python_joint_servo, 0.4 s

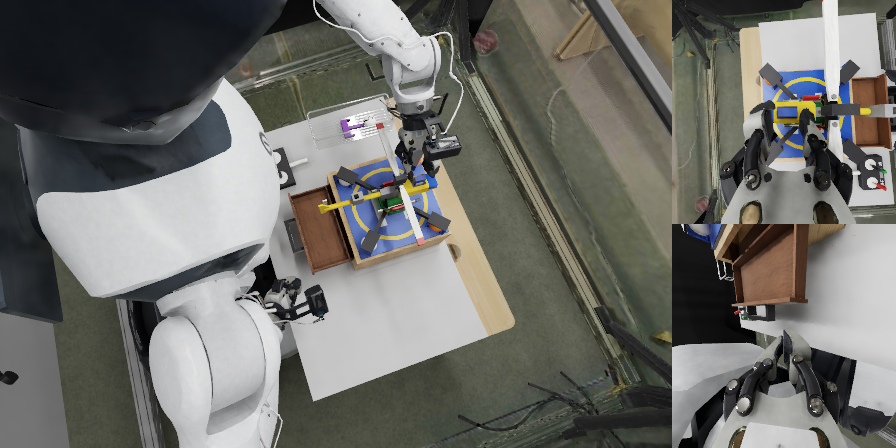R joints -121 -26 38 -120 -13 6 -19, 77 -109 123, 48 61 -63, -1 -71 -70, 0. L joints -1 -60 20 -79 26 -38 -9, 436 2 272, -4 -70 -71, -100 7 -1, 33. Camera 145 -257 1072, 8 25 -96, 95 -32 0
right.servo_j([-2.113, -0.446, 0.664, -2.100, -0.224, 0.104, -0.338])
right.gripper.move(0.000)
left.servo_j([-0.023, -1.041, 0.353, -1.382, 0.458, -0.672, -0.165])
left.gripper.move(0.033)

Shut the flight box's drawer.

right.servo_j([-2.055, -0.540, 0.659, -2.041, -0.240, 0.121, -0.274])
left.servo_j([-0.059, -0.996, 0.350, -1.415, 0.438, -0.699, -0.181])
left.gripper.move(0.032)
